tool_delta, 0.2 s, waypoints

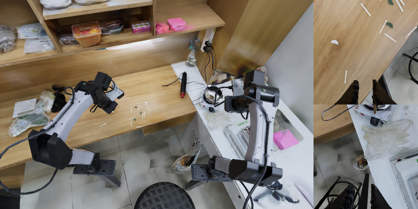R 350 628 399, -1 92 38, 100 3 -4, 20. L -216 726 449, 14 96 26, 77 5 -63, 17. Camera 917, 2 84 55, 100 -3 0

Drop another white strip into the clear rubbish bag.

R538515483498510501501 L507520537498495519499
